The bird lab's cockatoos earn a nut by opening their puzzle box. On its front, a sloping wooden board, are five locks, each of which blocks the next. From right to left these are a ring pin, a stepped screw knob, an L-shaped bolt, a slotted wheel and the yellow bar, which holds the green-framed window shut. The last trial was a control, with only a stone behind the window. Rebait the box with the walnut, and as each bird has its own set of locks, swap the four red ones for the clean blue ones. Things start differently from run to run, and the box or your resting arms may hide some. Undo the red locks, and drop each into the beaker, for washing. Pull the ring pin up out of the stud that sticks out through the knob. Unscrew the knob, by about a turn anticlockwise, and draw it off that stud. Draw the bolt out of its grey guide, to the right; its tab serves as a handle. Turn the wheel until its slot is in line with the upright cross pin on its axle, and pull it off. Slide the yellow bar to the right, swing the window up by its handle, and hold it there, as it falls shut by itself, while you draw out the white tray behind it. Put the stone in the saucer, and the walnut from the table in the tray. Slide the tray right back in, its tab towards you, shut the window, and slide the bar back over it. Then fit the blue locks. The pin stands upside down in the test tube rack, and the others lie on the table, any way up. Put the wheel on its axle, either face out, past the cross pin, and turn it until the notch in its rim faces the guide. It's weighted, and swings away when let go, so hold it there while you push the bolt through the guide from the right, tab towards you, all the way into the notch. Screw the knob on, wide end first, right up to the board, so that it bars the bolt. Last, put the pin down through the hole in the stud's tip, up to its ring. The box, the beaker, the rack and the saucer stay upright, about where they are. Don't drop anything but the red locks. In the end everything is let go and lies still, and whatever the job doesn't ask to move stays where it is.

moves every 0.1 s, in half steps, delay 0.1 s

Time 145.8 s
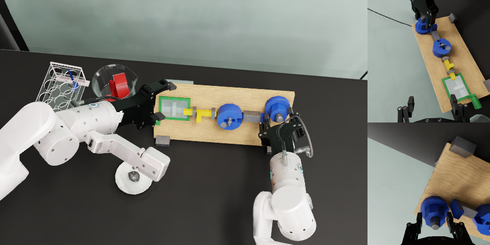C564 R554723357508543590408538490043e539710221 L494702355568551553474584452065e395666261

R490480467496476452500e581520470 L418480534478452454494
R493486479496468432500 L418484536478452454494
R490486483495464426500 L420490534480454454494
R486488486495462422500 L418514534480454454494
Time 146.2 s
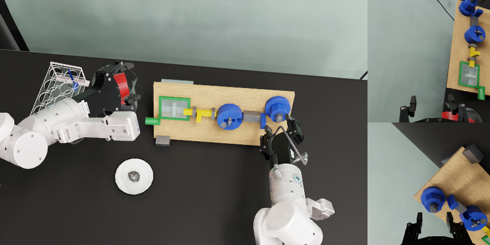C564 R552719351508543590430567474042e552712215 L477697363561537569523576439057e388671253

R488484487495462422500 L418532534478452454494
R486486488495462422500 L417562532476452455494
R488484487495462422500 L422576534478454454494
R488486485495462422500 L421590532478454454494
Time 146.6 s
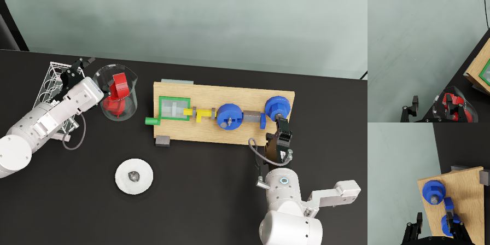C564 R550717348508543590484590458042e571708216 L460703371546530583565552445050e387679247

R488484485495462422500 L421588532478454454494
R488486485495462422500 L423588532478454454494
R488484487496462422500 L424586534478454454494e553552491
R490486487495464426500 L439572526483462462494e550542496
